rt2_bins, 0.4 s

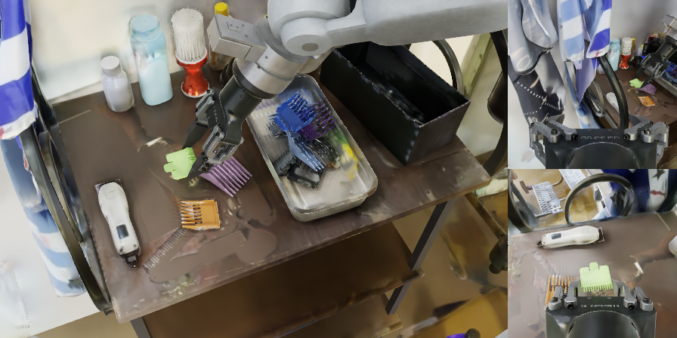R 518 189 55, 7 55 -83, 99 -11 1, 51. L 304 464 235, 77 -29 -56, -37 -93 -3, 102. Camera 23 252 703, 56 -19 -81, -32 -95 0

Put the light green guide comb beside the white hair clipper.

0 130 137 109 130 129 121 203 128 128 128 128 128 128 0
